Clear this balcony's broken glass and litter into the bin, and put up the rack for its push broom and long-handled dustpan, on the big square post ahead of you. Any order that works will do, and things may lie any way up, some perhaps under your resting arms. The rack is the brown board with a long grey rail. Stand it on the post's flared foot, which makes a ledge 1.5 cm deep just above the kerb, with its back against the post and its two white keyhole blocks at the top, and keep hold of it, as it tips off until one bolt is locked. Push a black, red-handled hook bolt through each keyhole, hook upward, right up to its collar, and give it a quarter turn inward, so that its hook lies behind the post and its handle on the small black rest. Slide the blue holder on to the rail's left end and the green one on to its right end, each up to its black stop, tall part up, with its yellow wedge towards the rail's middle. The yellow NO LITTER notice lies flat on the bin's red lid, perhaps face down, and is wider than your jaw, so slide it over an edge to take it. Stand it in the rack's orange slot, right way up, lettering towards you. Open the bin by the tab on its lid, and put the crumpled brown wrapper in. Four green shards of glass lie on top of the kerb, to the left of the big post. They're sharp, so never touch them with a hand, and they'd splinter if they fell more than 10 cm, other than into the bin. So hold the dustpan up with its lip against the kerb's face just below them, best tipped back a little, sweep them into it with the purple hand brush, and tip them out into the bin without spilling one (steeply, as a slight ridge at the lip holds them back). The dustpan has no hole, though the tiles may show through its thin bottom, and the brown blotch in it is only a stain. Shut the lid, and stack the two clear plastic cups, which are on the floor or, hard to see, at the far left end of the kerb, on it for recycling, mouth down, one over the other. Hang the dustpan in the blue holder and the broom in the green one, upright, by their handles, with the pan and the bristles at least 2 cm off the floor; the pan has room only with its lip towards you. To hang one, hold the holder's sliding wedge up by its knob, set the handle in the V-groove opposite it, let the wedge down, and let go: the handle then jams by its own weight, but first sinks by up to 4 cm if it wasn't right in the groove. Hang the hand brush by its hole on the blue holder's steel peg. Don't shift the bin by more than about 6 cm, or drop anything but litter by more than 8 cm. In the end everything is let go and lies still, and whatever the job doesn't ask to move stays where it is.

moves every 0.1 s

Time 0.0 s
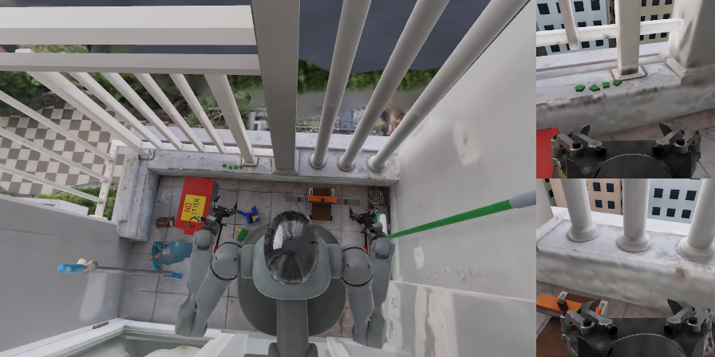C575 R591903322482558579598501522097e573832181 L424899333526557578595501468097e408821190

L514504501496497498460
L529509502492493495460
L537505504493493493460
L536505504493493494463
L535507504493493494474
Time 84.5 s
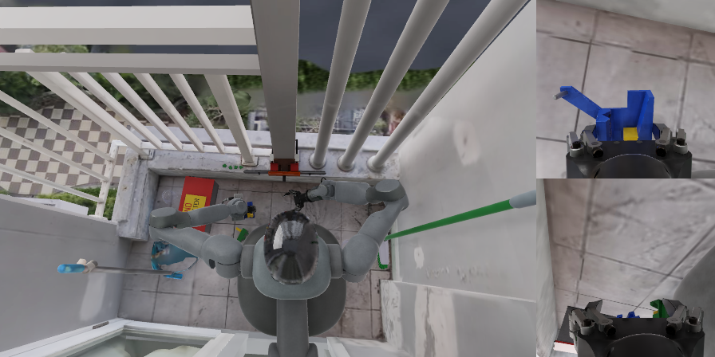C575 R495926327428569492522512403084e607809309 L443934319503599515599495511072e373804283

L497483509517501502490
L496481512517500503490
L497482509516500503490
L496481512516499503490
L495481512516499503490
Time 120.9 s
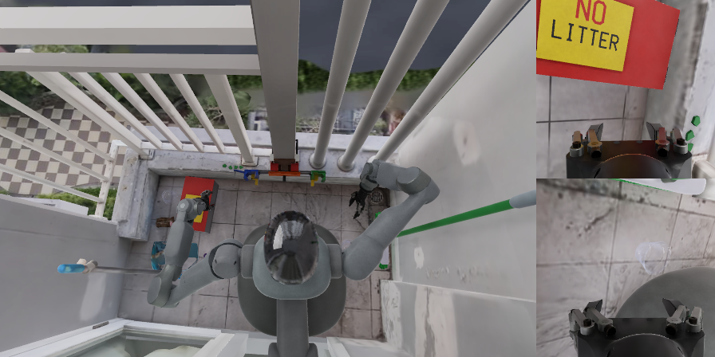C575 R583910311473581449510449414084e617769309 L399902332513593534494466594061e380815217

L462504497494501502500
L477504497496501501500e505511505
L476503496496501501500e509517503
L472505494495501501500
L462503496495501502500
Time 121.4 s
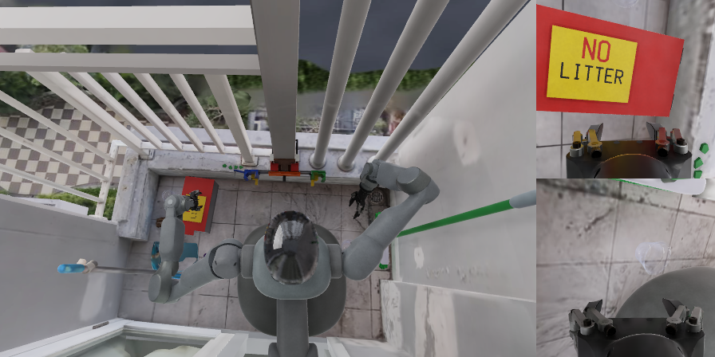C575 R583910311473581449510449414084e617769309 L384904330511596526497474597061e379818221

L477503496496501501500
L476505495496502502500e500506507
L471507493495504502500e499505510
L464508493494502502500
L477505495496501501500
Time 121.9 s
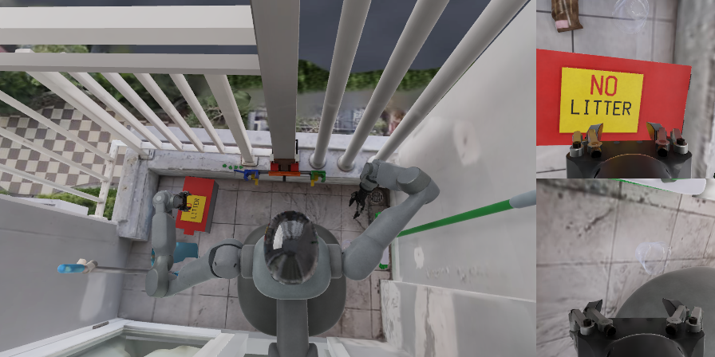C575 R583910311473581449510449414084e617769309 L370905328509598519502481598061e377817226

L479508495495502502500
L473513492493503503500
L468514492493503504500
L479511493495502502500e497501511
L486512494496502502500e499503510
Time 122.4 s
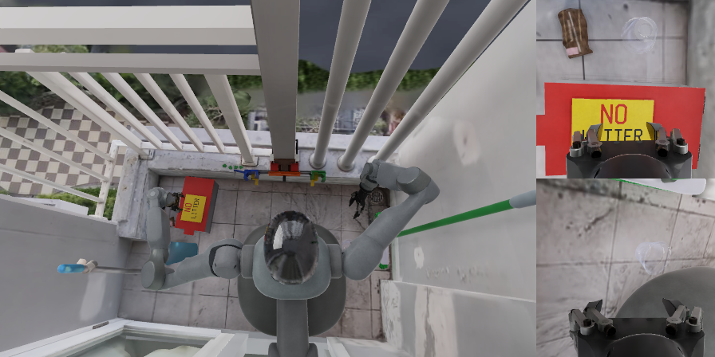C575 R583910311473581449510449414084e617769309 L358910327505599510508490599061e373814233

L488514495495502502500
L489515494495503502500
L489511496496502502500
L493510495497501501500
L494508496497501501500
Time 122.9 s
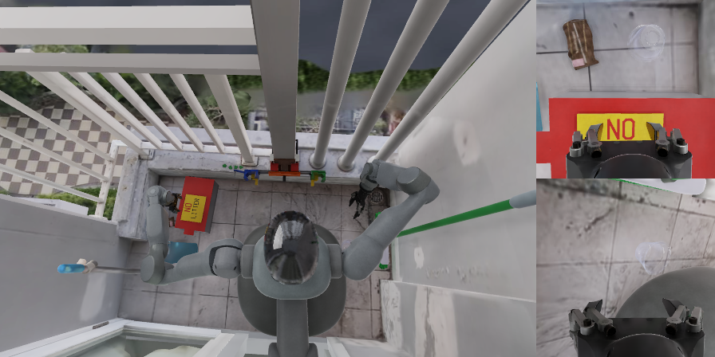C575 R583910311473581449510449414084e617769309 L353915325502600504511496599061e372814238

L495507497498502501500
L495506497498502501500
L495507497497501501500
L495507497497501501500
L497505497
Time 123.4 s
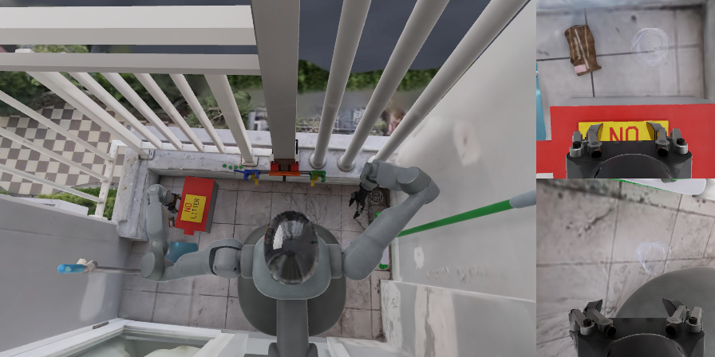C575 R583910311473581449510449414084e617769309 L350917325501600501513499599061e372814241

L499503497
L500501498
hold
L500501498
L501501498
L501501498
L500501499
L500501499
L501501499
L501501498
L501501498
L501501498
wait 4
L500509500
L500516500
L501517500
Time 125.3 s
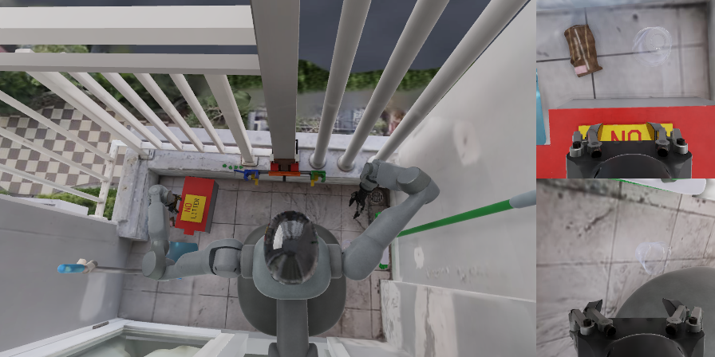C575 R583910311473581449510449414084e617769309 L350921324500600500514500599061e373816242

L500510500
L500508501
L500509501
L501509500
L500507500e499499502
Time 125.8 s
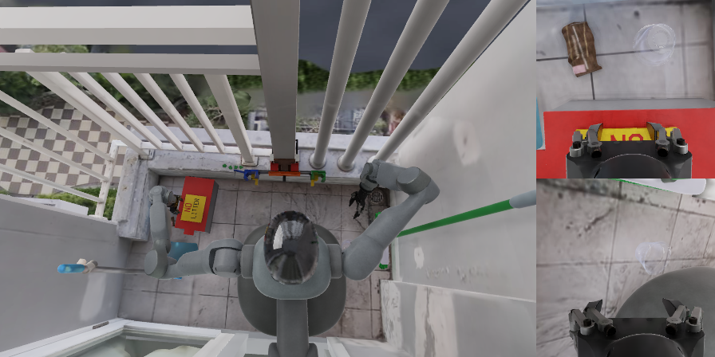C575 R583910311473581449510449414084e617769309 L350925324500600500513500599061e374818243

L500507501e499498502
L498506500
L498505501
L499505500
L500504499
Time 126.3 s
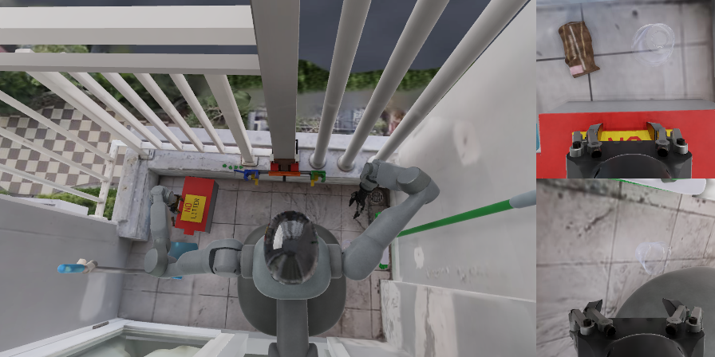C575 R583910311473581449510449414084e617769309 L350927325500600500514500599061e373817244

L501504498
L501504498
L501504498
L501504498
L501504498
L501504498
L501504498
L501504498
L501504498
L501504498
L501504498
L505502497
L508501497
L516501496
L522501497
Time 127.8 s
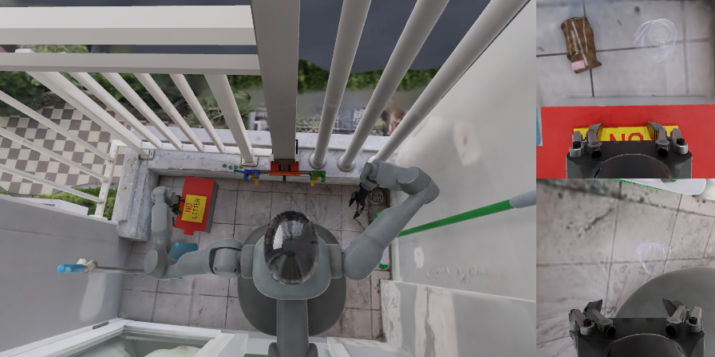C575 R583910311473581449510449414084e617769309 L352927324500600500513500599061e373817243

L525501498
L524501498
L522501498
L519501498
L516501498
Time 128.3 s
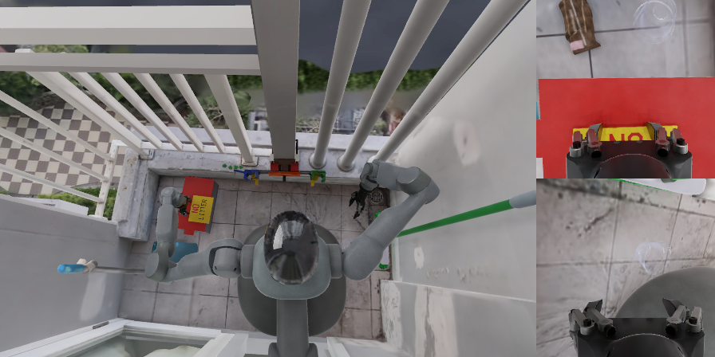C575 R583910311473581449510449414084e617769309 L362927323500600500513500599061e374818239

L510501499
L508501499
L508501499
L509501498
L509501498
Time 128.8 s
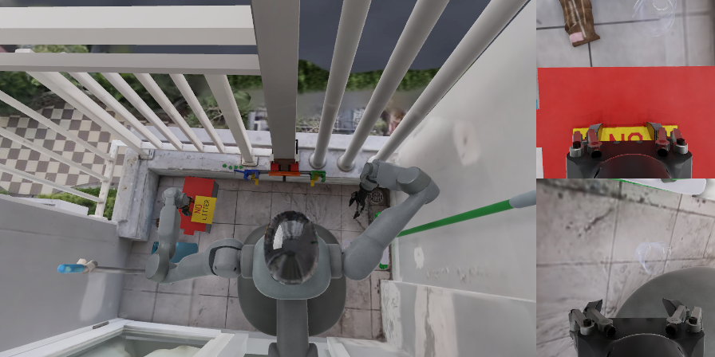C575 R583910311473581449510449414084e617769309 L366927322500600500513500599061e375818238

L509501499
L508501499
L505501499
L503501499
L502501500
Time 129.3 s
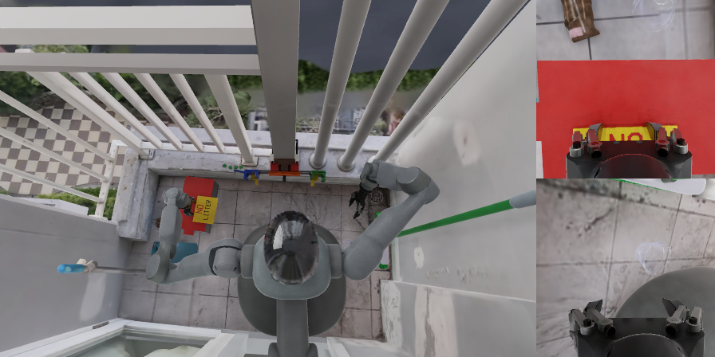C575 R583910311473581449510449414084e617769309 L368927322500600500513500599061e375818237

hold
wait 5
L499486500
L497472500
L494465505504500502485
L497467509507500502485
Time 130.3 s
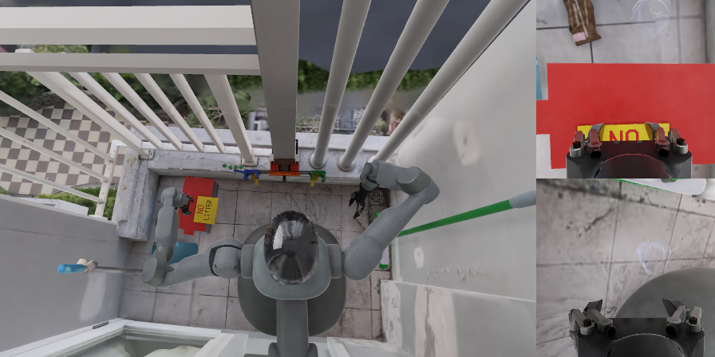C575 R583910311473581449510449414084e617769309 L368917322500600503512497599053e374815233

L508479509513500501489
L514486514518499501500
L524498506518499501500
L527501507520499501500
L534506502519500500500
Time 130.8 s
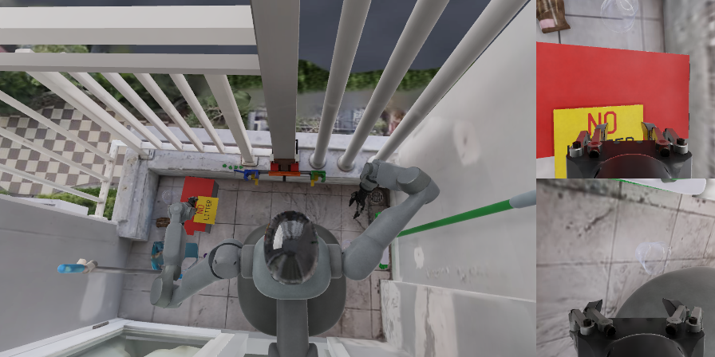C575 R583910311473581449510449414084e617769309 L377915327498594535511466593046e384818214

L534507500519500500500
L535506498519500499500
L535505494518500498500
L533502494518500498500
L531502493518500498500
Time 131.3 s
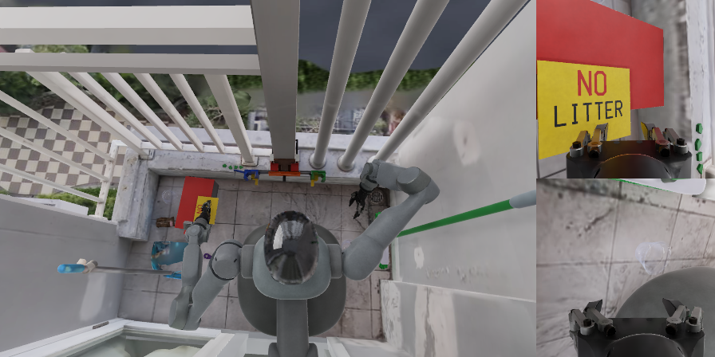C575 R583910311473581449510449414084e617769309 L395916327500575566510435575046e402822195

L528503490518500497500
L524505488518500497500
L518508486517500497500
L515510486517500496500
L508512484517499497500
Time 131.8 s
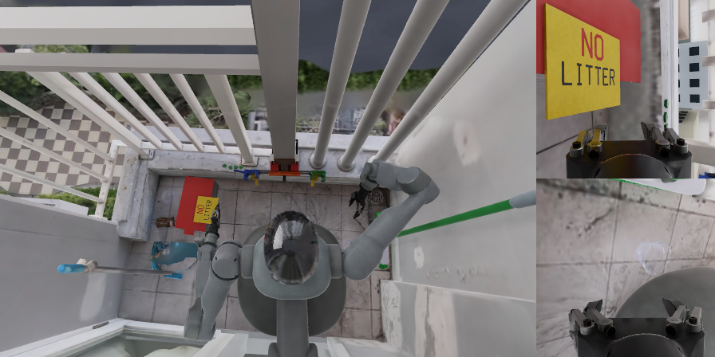C575 R583910311473581449510449414084e617769309 L406916323504547588505412547046e416824187

L505514483517498497500
L499517479516497497500
L494520475516496498500
L487521473514495499500
L485521474510494500500e500517516
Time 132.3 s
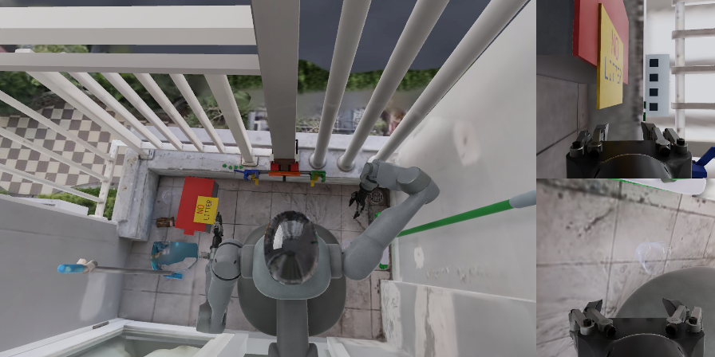C575 R583910311473581449510449414084e617769309 L405921313499517599499401517046e423833191

L485517479507495501500e496513515
L490513486504497501500
L488508492504497501500
L488505495505497501500
L489506496504497501500
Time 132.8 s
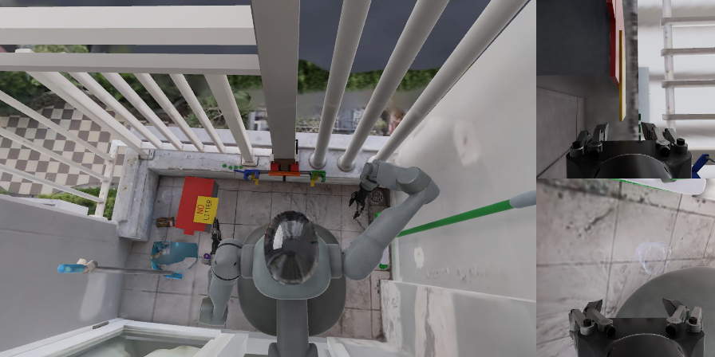C575 R583910311473581449510449414084e617769309 L400925308493506600499400506046e424839198

L490505496503497501500
L491504496503497501500e494505509
L491504496503497501500e493505510
L492504497502498501500
L492503498502498501500
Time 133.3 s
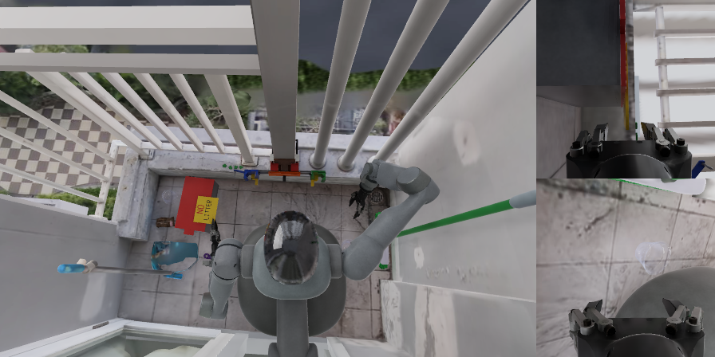C575 R583910311473581449510449414084e617769309 L396926307488500599500400500046e423843202

L494501499
L497501499
L498500499
L498500499
L498500499
L498500499
L498500499
L498500499
L498500500
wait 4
L500499509
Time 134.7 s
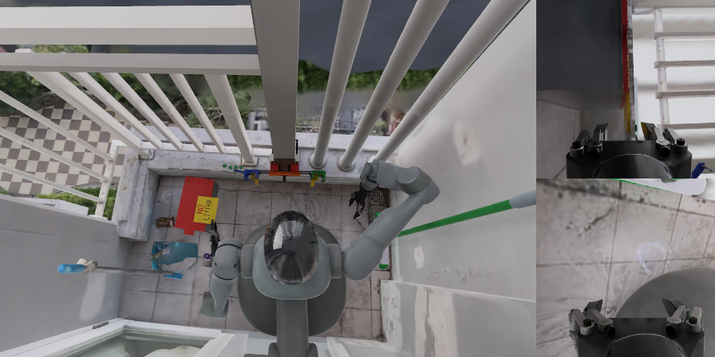C575 R583910311473581449510449414084e617769309 L395927307487500599500400500046e424844204

L500498518500499500500
L500496523
L500495521
L500498512
L499498510
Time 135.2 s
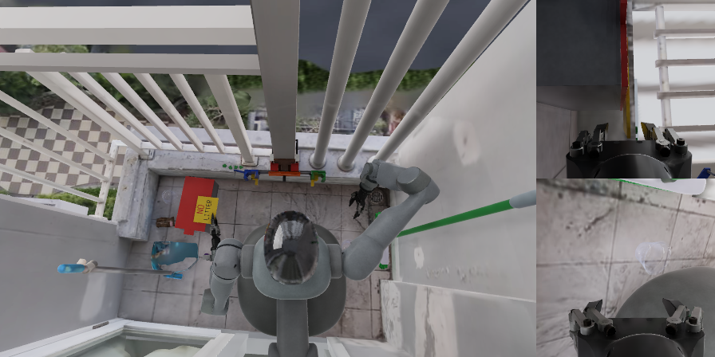C575 R583910311473581449510449414084e617769309 L396926315486500599500400500046e424845206

L498499511
L498498512
L498498508e492499503
L498499506e491498503
L501499507
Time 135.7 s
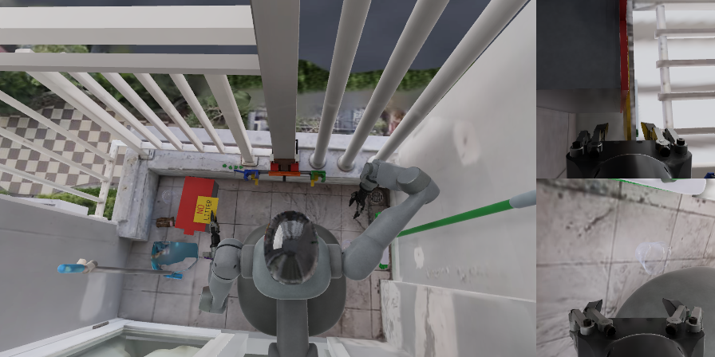C575 R583910311473581449510449414084e617769309 L395926319486500599500400499046e422845208

L500500508
L499499508
L499500507
L499500504500499500463
L500500502500499500463
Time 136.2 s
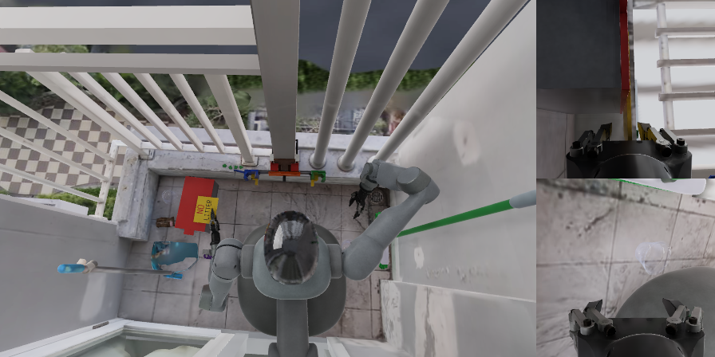C575 R583910311473581449510449414084e617769309 L394926322486499599500400499027e421846209

L500500500500500500474
L501500500500500499492e496498499
hold
hold
hold
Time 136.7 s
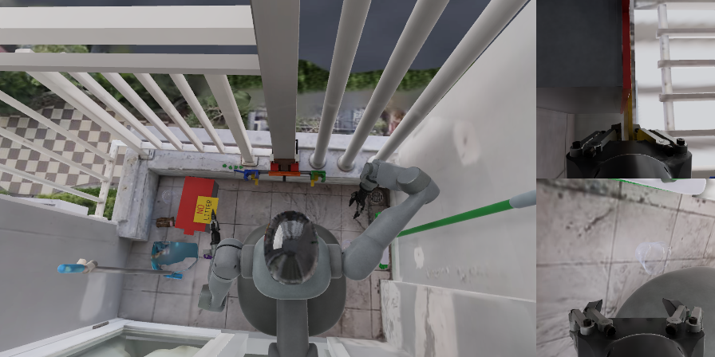C575 R583910311473581449510449414084e617769309 L395926322486500599499400499010e420846209

hold
L500499500500500501490
L500499500500500501490
hold
L500502499
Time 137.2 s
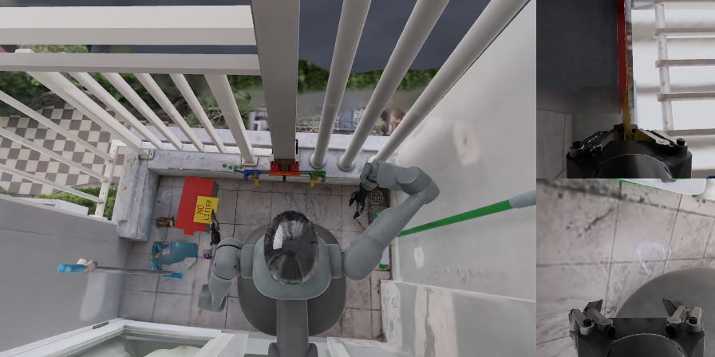C575 R583910311473581449510449414084e617769309 L395925322486499599500400499004e420845209

L500502499
L500502499
L500502499
L500502499
L500502499
L500502499
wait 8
R486493500498503504460 L500492499
R473487500496505508460 L500483499
R468485501495505509460 L500474500
R480490501497503506468 L499477505
